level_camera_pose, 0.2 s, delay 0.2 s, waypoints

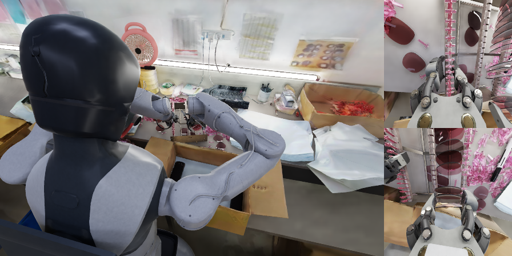R 26 686 690, -4 91 42, 99 0 10, 59. L -110 732 771, 17 84 52, 96 -25 9, 16. Camera 935, 0 71 70, 100 0 0
R506672423496591542599500510059 L473683443517584552596475509016

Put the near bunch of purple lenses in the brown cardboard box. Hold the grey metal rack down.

R506667422495591542599500510019 L473683443517583553596474509000
